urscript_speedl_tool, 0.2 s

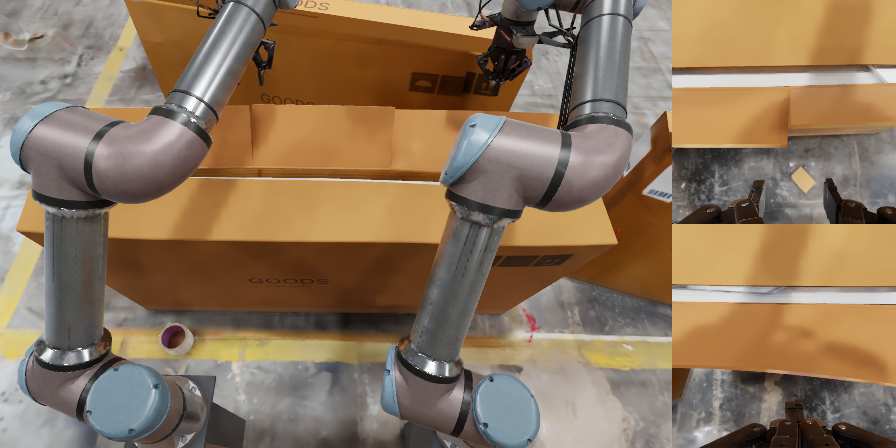R 394 702 800, -1 98 -21, -100 0 2, 0. L -202 680 803, -1 98 -20, -100 0 2, 50. Camera 1567, 1 86 51, 100 -1 0

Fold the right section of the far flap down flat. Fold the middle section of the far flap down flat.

speedl(in_tool([0.000, 0.000, 0.000, 0.00, 0.00, 0.00]), a=5) # right
rq_move(255) # right
speedl(in_tool([0.001, 0.004, -0.003, 0.00, 0.00, 0.00]), a=5) # left
rq_move(111) # left
